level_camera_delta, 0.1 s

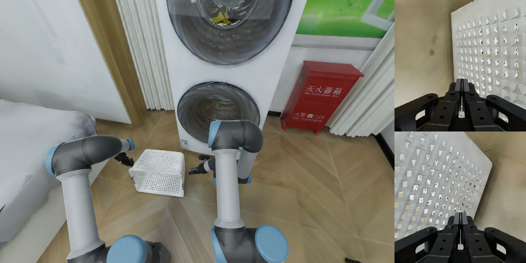R -73 1104 620, -73 68 8, 67 68 29, 1. L -500 1101 680, 55 81 -19, 78 -58 -22, 1. Camera 1231, -2 73 68, 100 3 0

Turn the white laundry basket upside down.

R487504531487488512499 L521503525484506496499
